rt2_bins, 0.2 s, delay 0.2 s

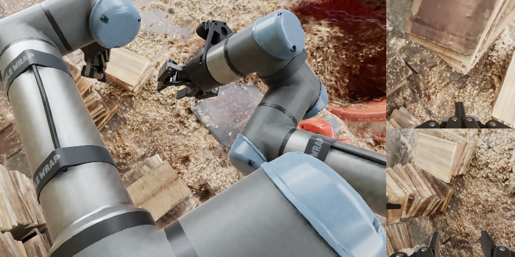R 532 308 203, 16 62 -77, -14 -76 -64, 53. L 585 470 199, -15 15 -98, 95 -26 -18, 0. Camera 194 281 811, 37 -3 -93, -9 -100 0

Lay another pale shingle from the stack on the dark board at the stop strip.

0 134 132 126 129 127 122 104 137 130 126 127 129 124 255
